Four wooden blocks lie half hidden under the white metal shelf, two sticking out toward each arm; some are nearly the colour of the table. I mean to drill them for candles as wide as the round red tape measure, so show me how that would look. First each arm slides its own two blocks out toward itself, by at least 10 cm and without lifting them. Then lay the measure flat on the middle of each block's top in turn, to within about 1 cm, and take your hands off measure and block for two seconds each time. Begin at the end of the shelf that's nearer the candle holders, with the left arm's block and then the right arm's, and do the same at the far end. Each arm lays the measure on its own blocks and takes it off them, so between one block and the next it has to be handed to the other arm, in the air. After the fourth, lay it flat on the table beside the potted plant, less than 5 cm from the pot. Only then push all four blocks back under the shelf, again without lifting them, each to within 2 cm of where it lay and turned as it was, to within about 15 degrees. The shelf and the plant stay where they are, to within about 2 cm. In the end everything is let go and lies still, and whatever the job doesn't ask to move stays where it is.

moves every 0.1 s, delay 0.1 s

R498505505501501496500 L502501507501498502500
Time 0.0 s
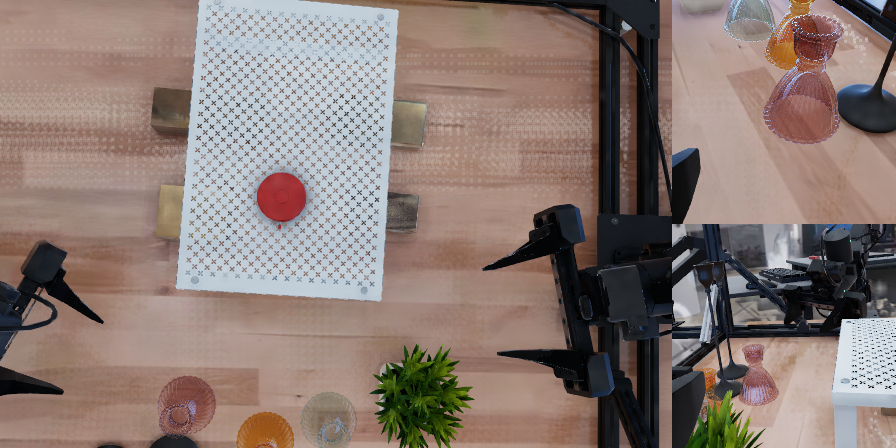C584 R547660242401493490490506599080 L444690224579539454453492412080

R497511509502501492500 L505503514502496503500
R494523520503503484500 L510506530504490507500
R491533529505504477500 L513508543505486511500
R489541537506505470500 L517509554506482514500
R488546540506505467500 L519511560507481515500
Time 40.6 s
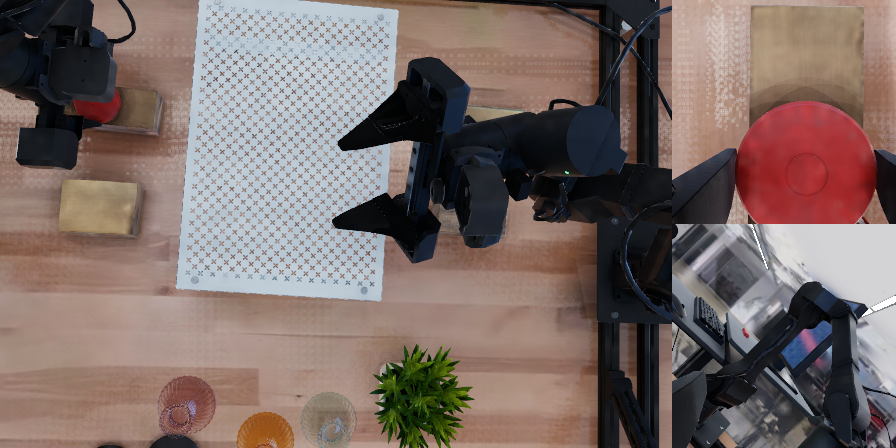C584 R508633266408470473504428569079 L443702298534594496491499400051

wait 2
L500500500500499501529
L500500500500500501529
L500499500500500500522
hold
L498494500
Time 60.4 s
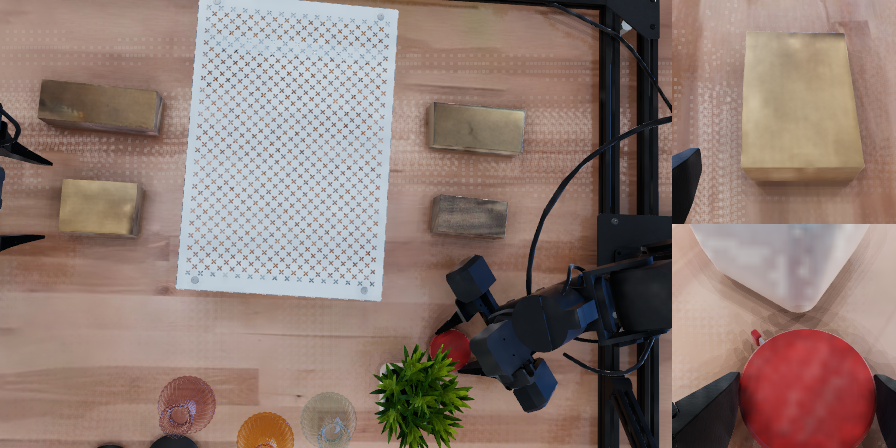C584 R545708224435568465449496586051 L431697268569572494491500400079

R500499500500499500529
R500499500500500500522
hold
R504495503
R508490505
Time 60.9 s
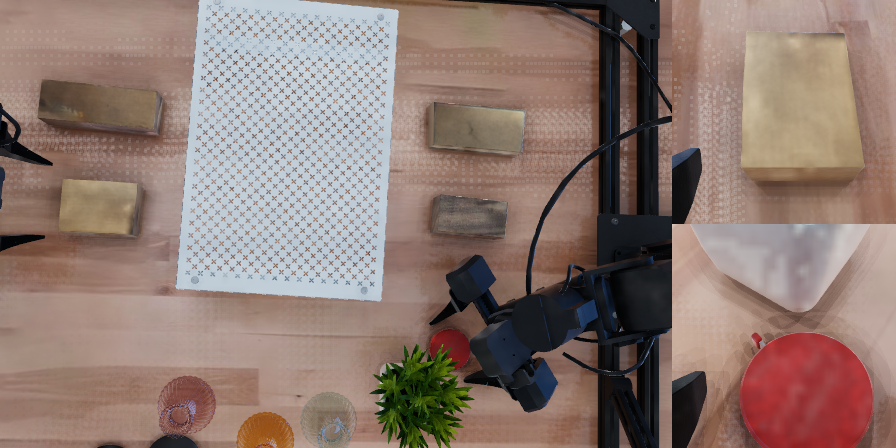C584 R545708225435567465449496586079 L431697268569572494491500400079

R516481509
R520473512
R517477511
R512484507
R505491503
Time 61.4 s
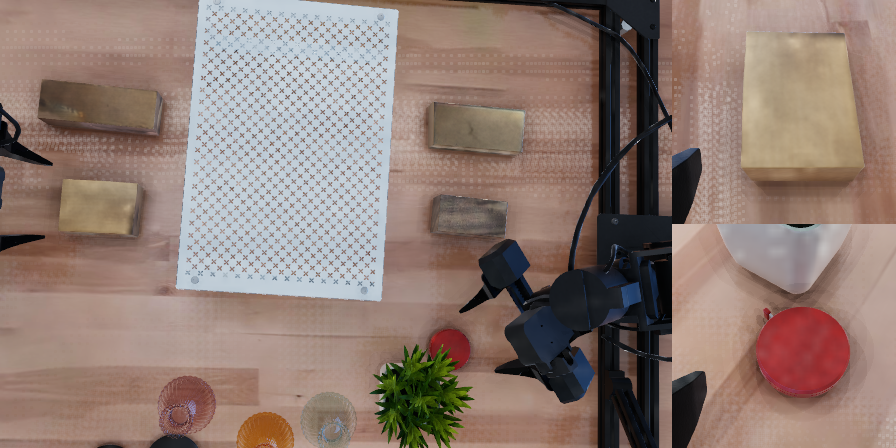C584 R552698229435568465449496586079 L431697268569572494491500400079

R501497501
R500500500
hold
hold
hold
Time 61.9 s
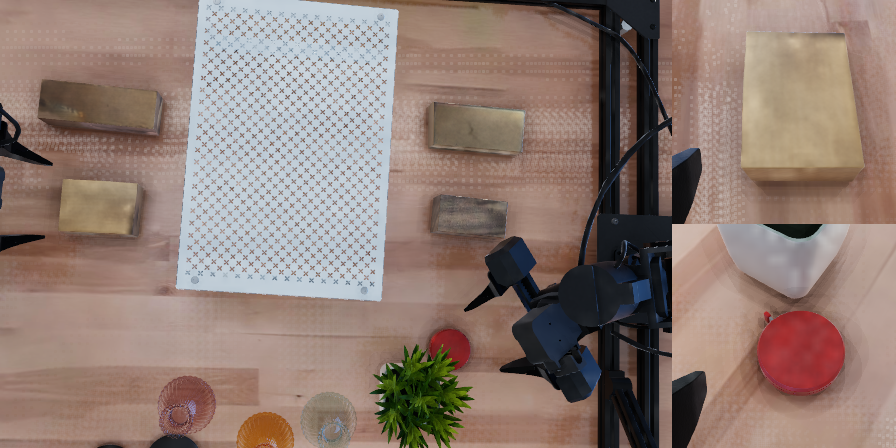C584 R553697229435567465449496586079 L431697268569572494491500400079

hold
R501497506500503500500
R503497512500506500500
R507493527500514498500
R510490539501520497500
R513489550501526497500
R515491556501530497500
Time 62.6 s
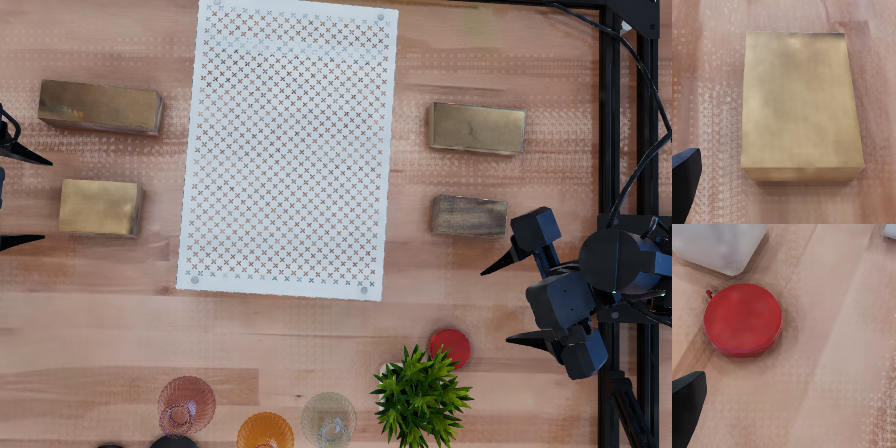C584 R557694243431570480470497595079 L431697268569572494491500400079

R515497554501529497500
R513502548501525497500
R509505532500517498500
R506505520500511499500
R502504508500504499500
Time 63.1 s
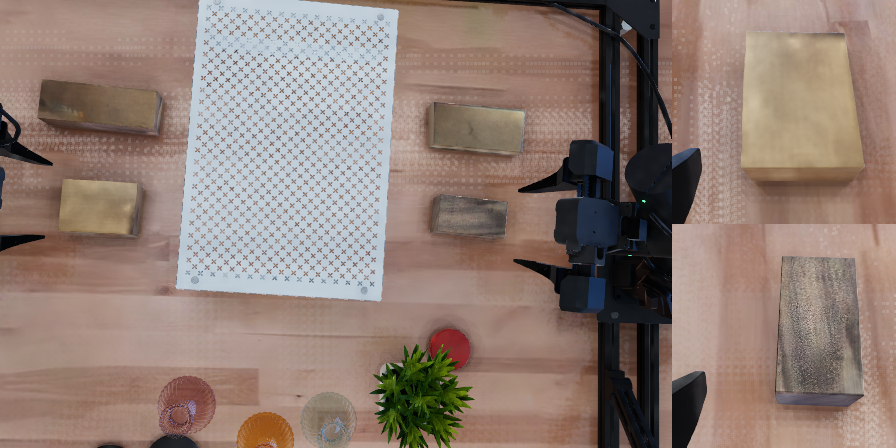C584 R565693267431572512511495599079 L431697268569572494491500400079

R500502502
hold
hold
hold
R497505501 L504506500
R494511502 L508512500499499500500
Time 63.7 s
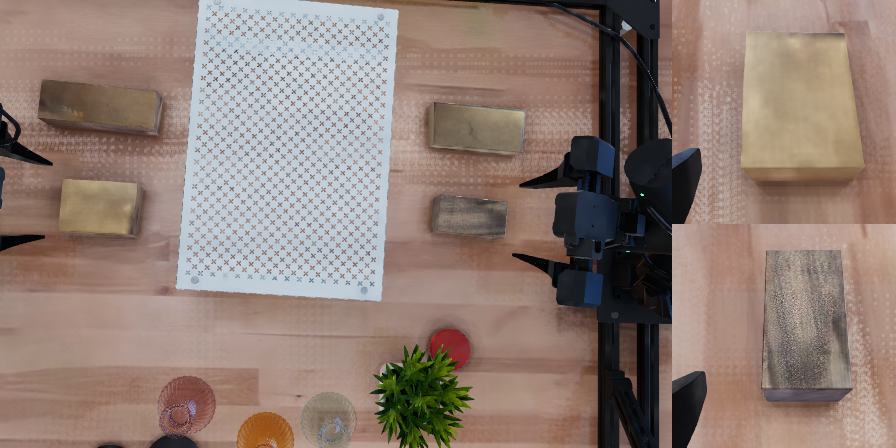C584 R565694268432572512512495599079 L431698268570572494491501400079

R488520502500500500493 L514520499
R483525503500499500493 L518526499499498499500
R484521502500499501495 L516522499
R488515501 L511516500
R495507500500501500460 L506507501501500500470
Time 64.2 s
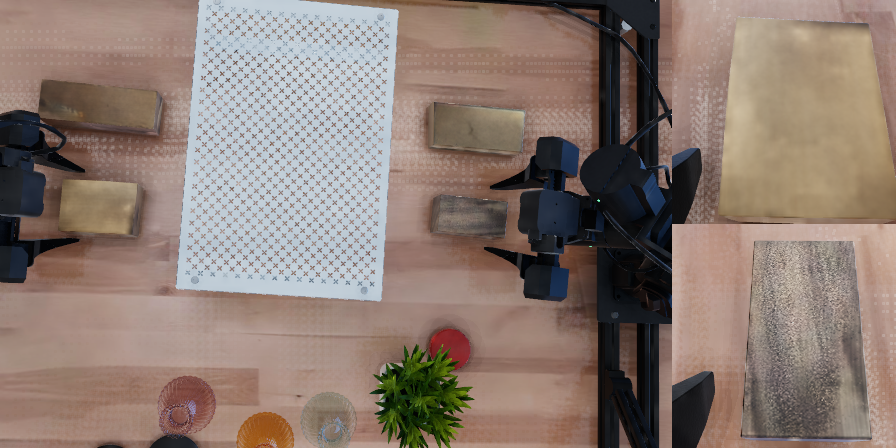C584 R558704269431572511511495599072 L438708267569572494493499400079

R499502501500501499460 L502502500500500500470
R501501500500500499473 L500500500499500500481
R500500499500500500486 L500500500500500500485
R500500500500500500486 L500500499500500500485
R500500500499500500486 L500501499500500500485
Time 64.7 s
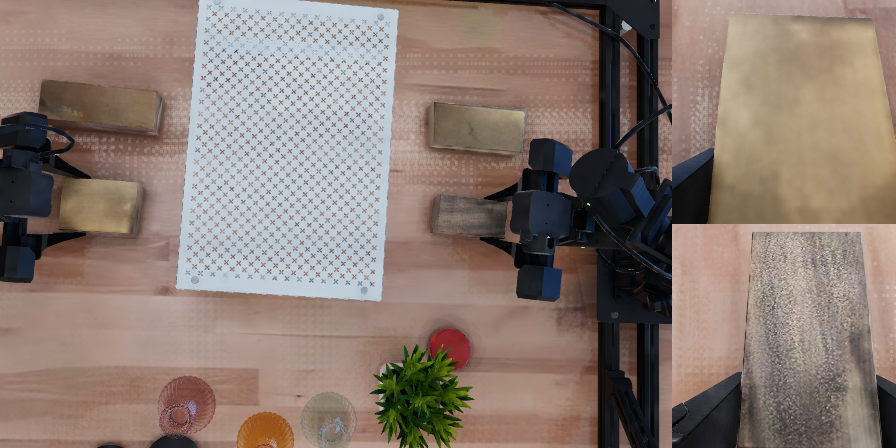C584 R558705269433573511511495599046 L438709267569572495493499400064

R492500500 L507501499
R484500500 L514501499
R474499502 L526499500
R467499502 L533500499
R464499501 L536499499
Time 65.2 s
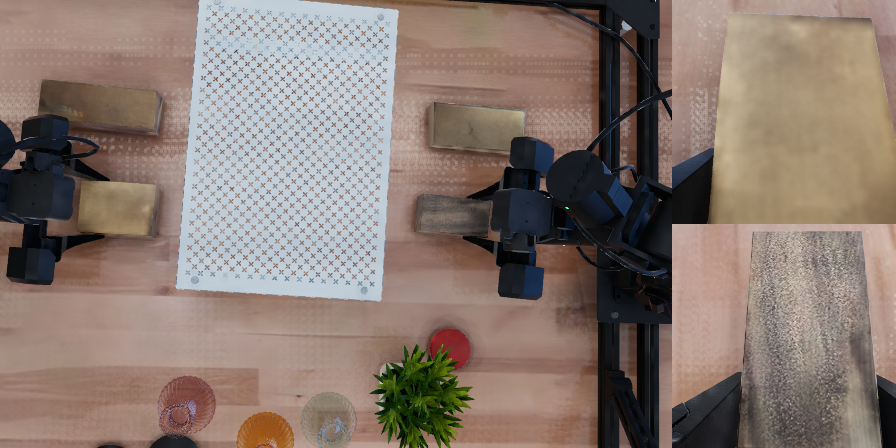C584 R551706269433573510511496599046 L446709266570572494492499400064

R464500502 L535500499
R464500502 L535500499
R465500502 L536500499
R472499502500499501490 L529501499
R478500501 L522500499
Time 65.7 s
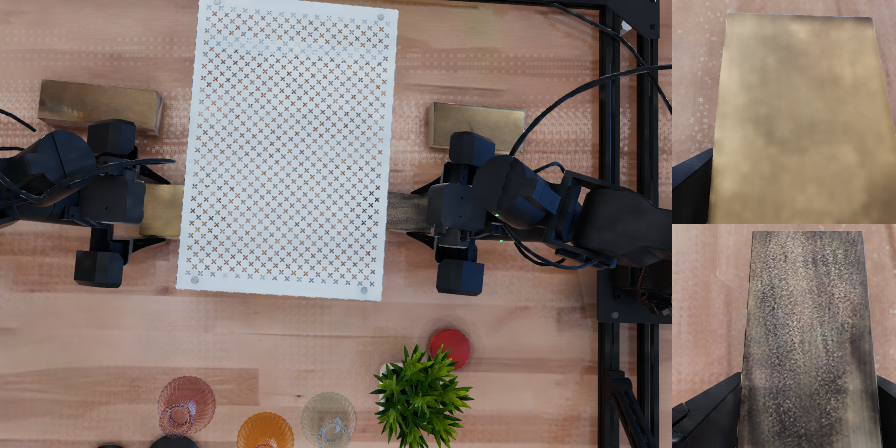C584 R534706271433573510511496599046 L463709265569572494492499400064

R489501501 L511500500
R496500500 L503501500
hold
hold
hold
R501501500500500499526 L499501500499500500516
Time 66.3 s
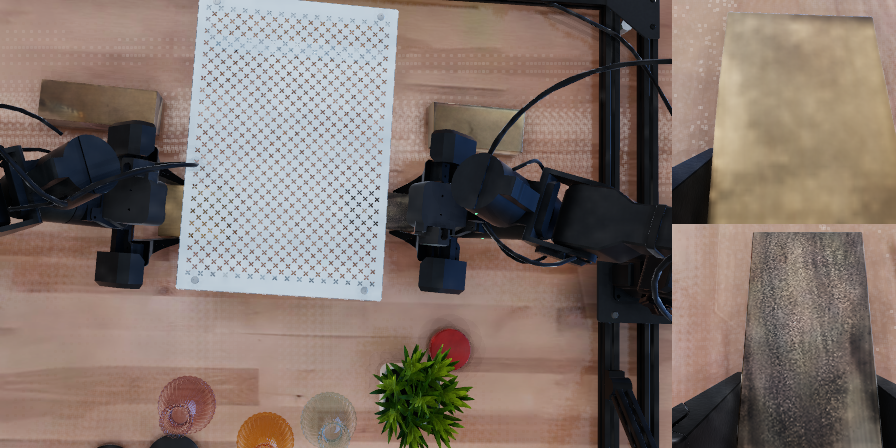C584 R529706271432573510510496599046 L468709265569572494492499400064

R500500500500500500526 L499500500499500500516
R501500500500500500520 L499500499500500500513
L501498500
R506494499 L495493501
R510488498 L489487501
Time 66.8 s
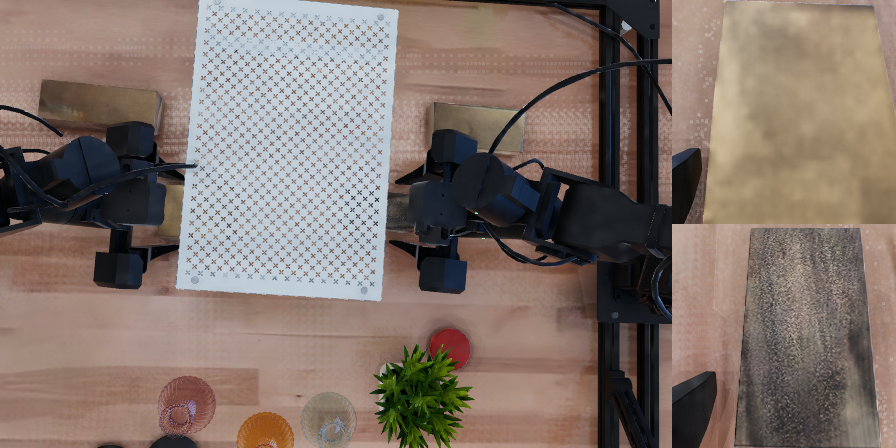C584 R530705271432573510510496599071 L467709265569572495493500400079

R524477502 L473476505
R536470506 L461468509500500501500
R545479521501498498500 L453470525500500503500
R549491534501497498500 L451476538500501504500
R551497543501496498500 L450486546501501504500
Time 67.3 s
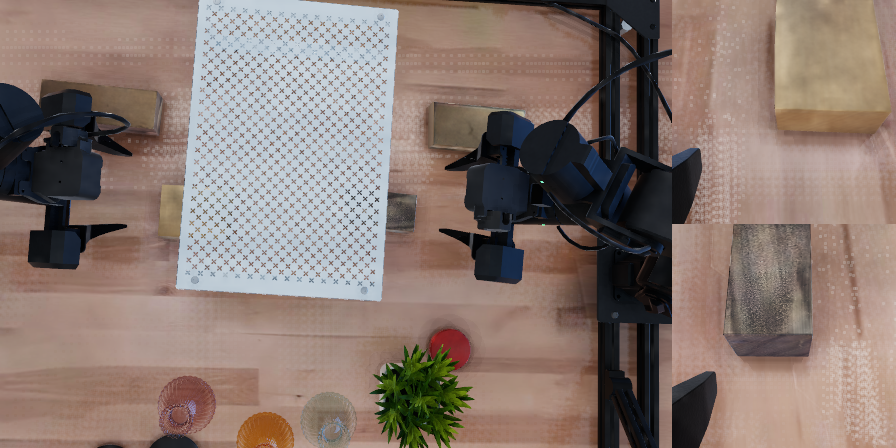C584 R546696276434574509510496599071 L450697273567574495494498400079

R552499544500496498500 L450496546501501504500
R548502542500496498505 L453505544500501504500
R544505539501496499505 L457508542500500504500
R530507527501497499507 L470508529500500503500
R519507517 L480505519
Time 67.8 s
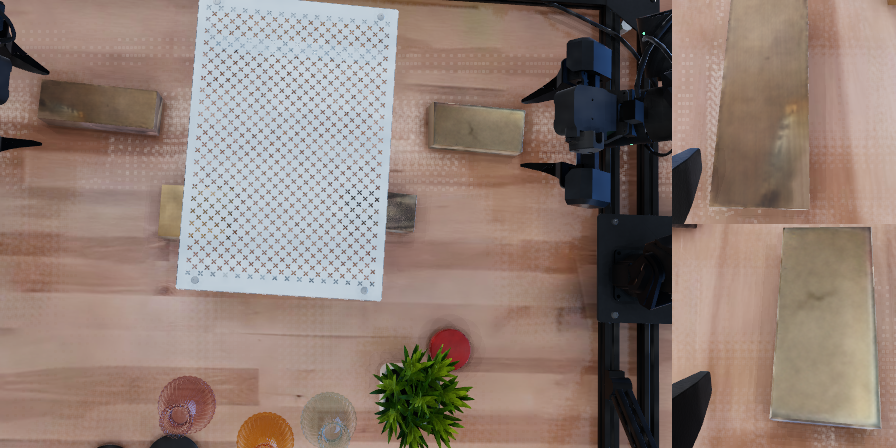C584 R569696296435575505503495600076 L428697295562578494492498400079

R508504507 L492502508
R503500503 L497500503
hold
hold
hold
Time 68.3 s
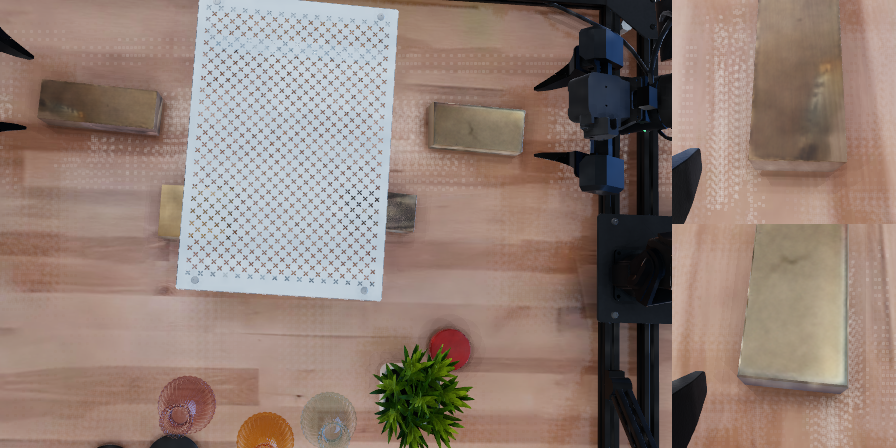C584 R573698298435576505502496600079 L424698299562578494492498400079

hold
R496505499500501500500 L504505500500501501500
R492510498500503500500 L508511500
R485518497500504501500 L514519500501501501494
R481524497500504501500 L518525500501501500494
R483521499 L516521500
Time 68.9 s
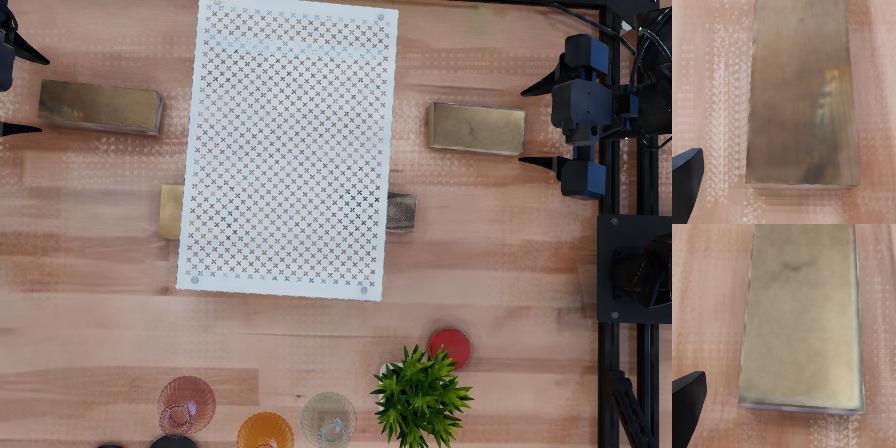C584 R568703298434575507506496600079 L428703299561579493491499400075

R488515500 L511515500
R494507501500500500462 L505507500500500500460
R499503499499500500462 L501502500500500500460
R501501500500500500475 L500500500500500500473
R500500500500500500487 L500500500500500500487
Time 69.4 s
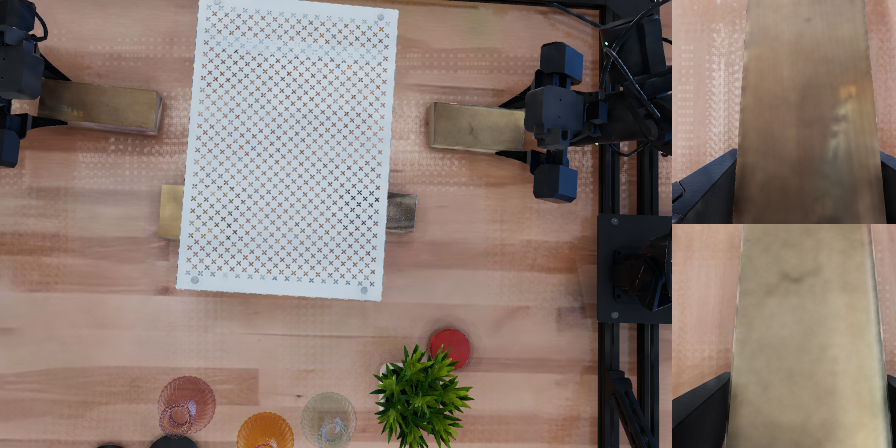C584 R565708298434575508508496600055 L432708298561579493491499400047

R500500499500500500487 L500500500500500500487
R500501499500500500487 L500500500500500500487
R494501499 L507500500
R488500500 L513500500
R478501500 L523500499
R472500501 L530500499
R468500501 L533500499
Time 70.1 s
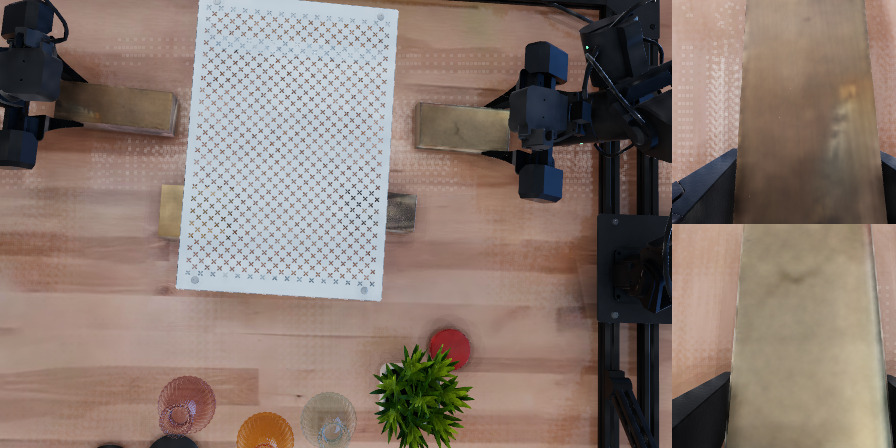C584 R558708298434575508507496600055 L439708298561579493490499400047

R500500500 L500500500500500500490
R500500500 L500500500500500500490
R497500500 L497500503
R493500499 L506500501
hold
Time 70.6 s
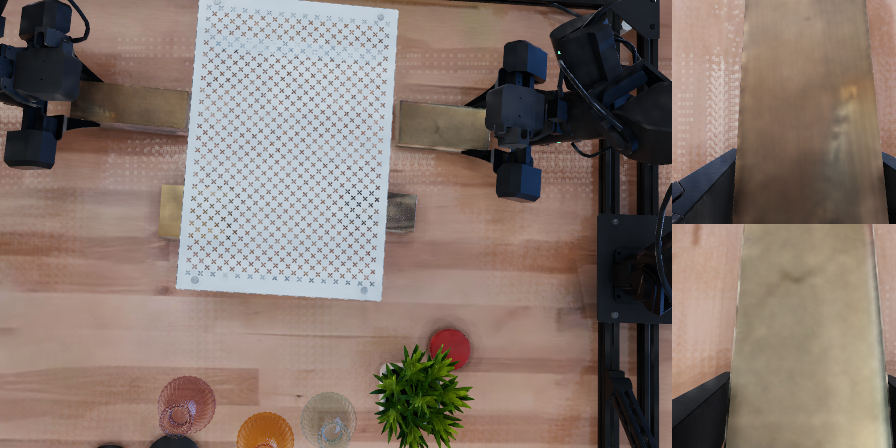C584 R553708298435575508508496600055 L442709298561579493491498400047

hold
hold
R495500500 L506500500
R490500501 L513499499
R482499502 L522499499
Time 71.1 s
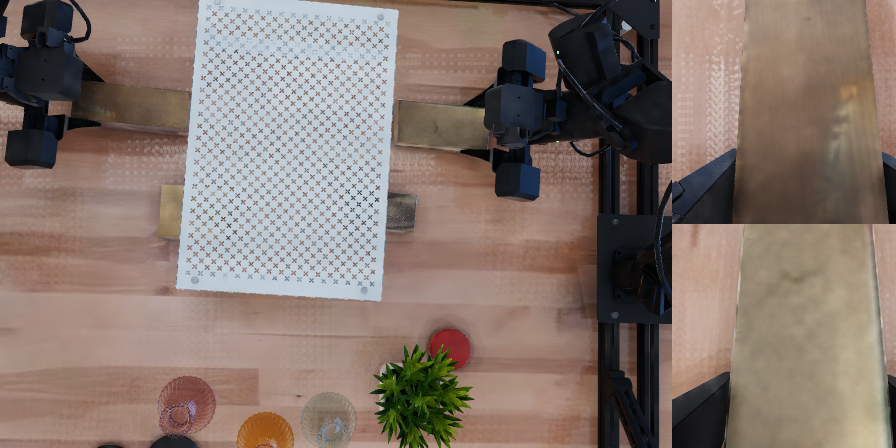C584 R552708298435575508507496600055 L443709298561579493491499400047

R476499502 L526499499
R474499502 L529499499
R474500501 L529499499
R474500501 L529499500500499499490
R474499501499501501490 L528499499
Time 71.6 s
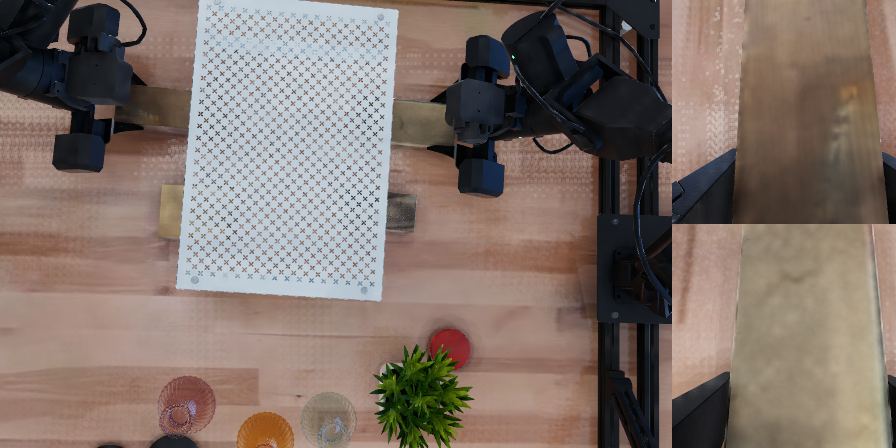C584 R541708299435576508507496600055 L456709297560579494491499400047

R480499501 L523498499
R485500501 L518500499
R492500501 L509500500
R497500500 L503500500
hold
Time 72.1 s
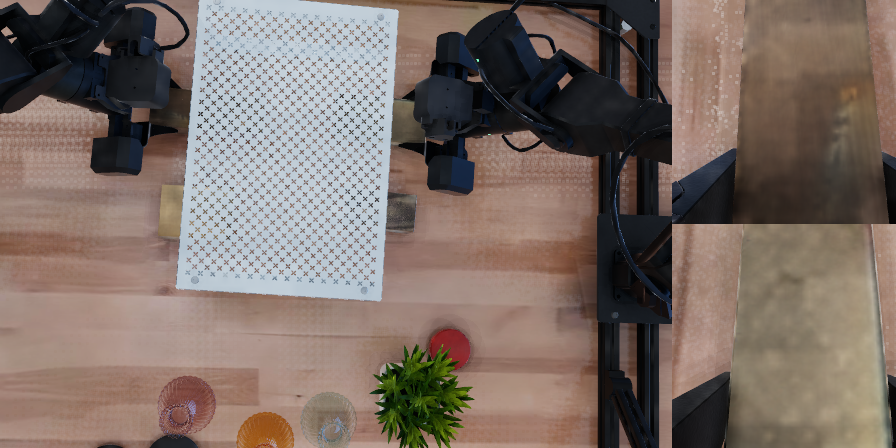C584 R533708300435575508508496600055 L465709297561579494491499400047

hold
hold
R500500500500500500525 L499500500500500500527
R500500500500500500525 L499500500500500500527
R500500500500500500519 L500500500500500500520
L500499500
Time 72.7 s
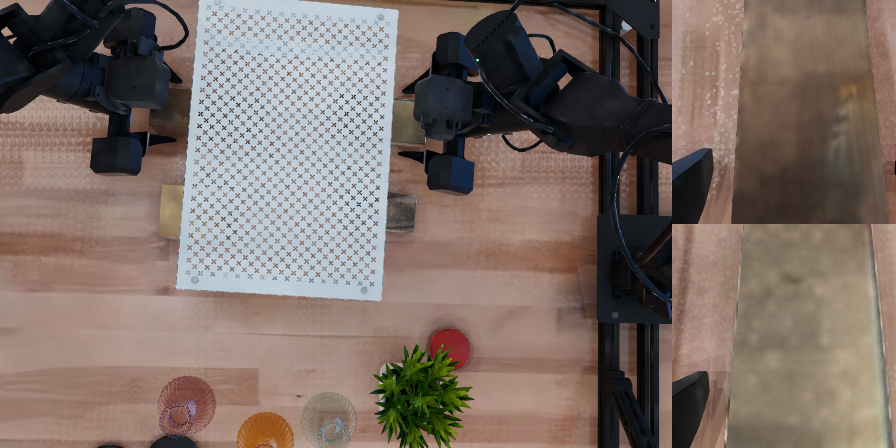C584 R533708300435575508508497600078 L465709297561579494491499400071

R504495500 L496495500
R507491500 L493490501
R517480499 L483480501
R523472498501500501500 L476471501500500499500
R528469498501499505500 L472468501500500494505
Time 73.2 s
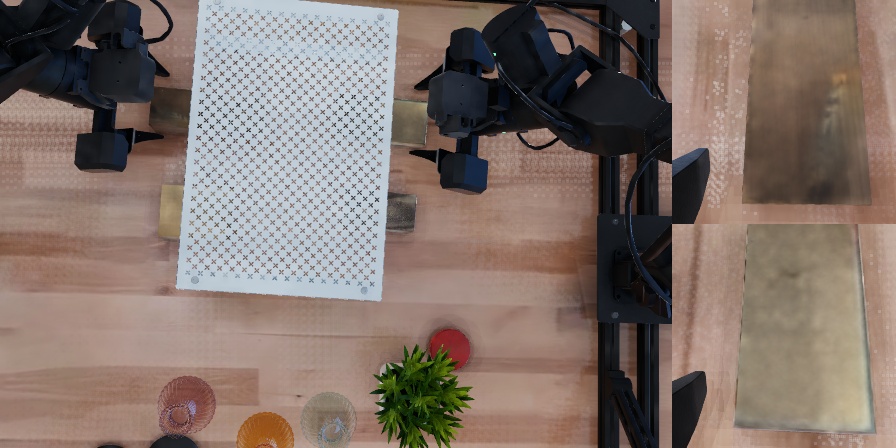C584 R537703300435575508509497600079 L460703297561579494492499400072

R529470498501499508500 L472468501500501491505
R521478498501499508500 L479477500500501491505
R513486499501499506500 L486485500500501493500
R506494500500500503500 L494494500500500497500
R502498500 L498498500
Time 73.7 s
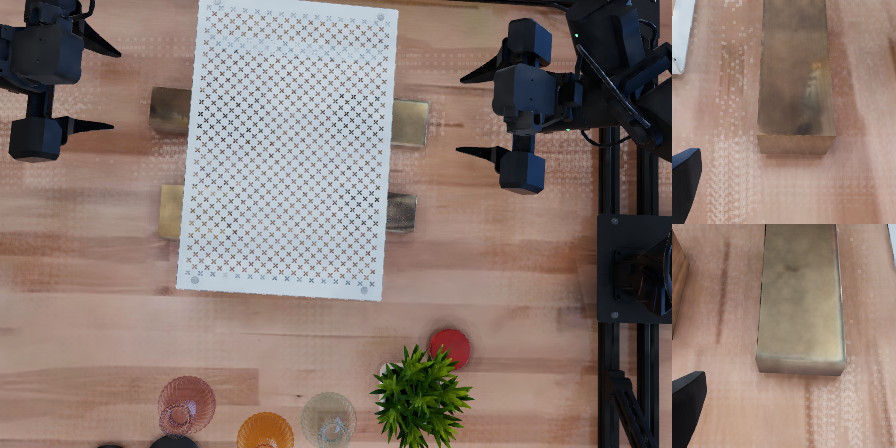C584 R548691299427568509508496600079 L450691298570571493491499400079

hold
hold
hold
hold
hold
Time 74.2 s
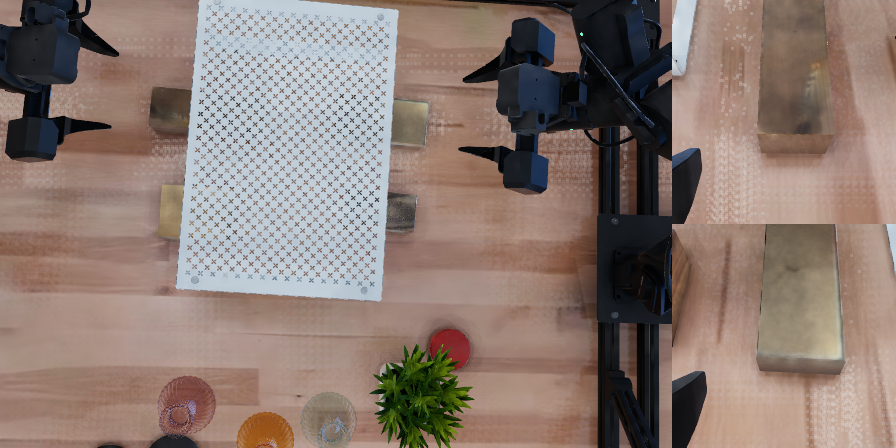C584 R548691299427567509508496600079 L450691298570571493491499400079

hold
hold
hold
hold
hold
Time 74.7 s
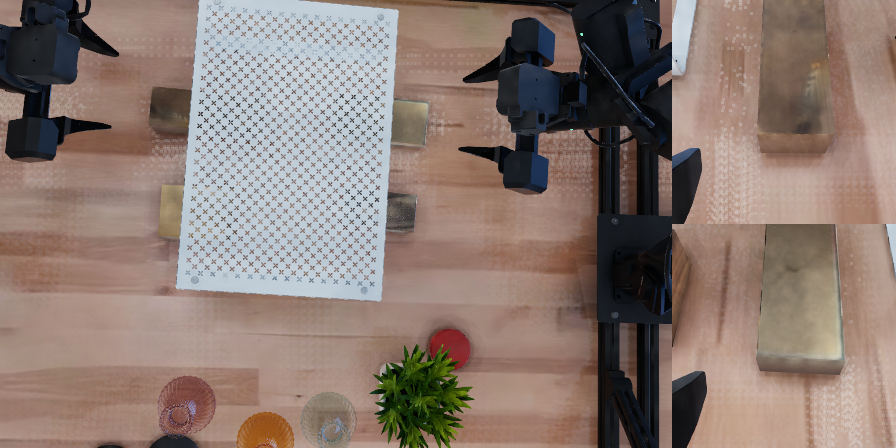C584 R548691299427567509508496600079 L450691298570571493491499400079

hold
hold
hold
hold
hold
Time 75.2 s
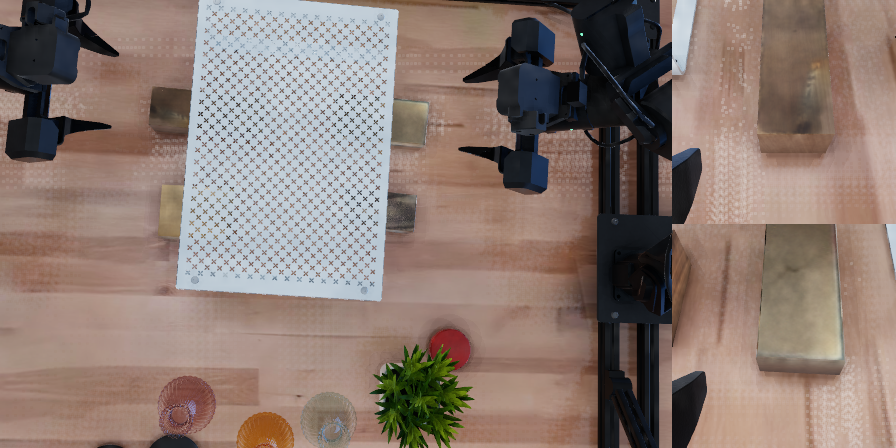C584 R548691299427567509508496600079 L450691298570571493491499400079

done
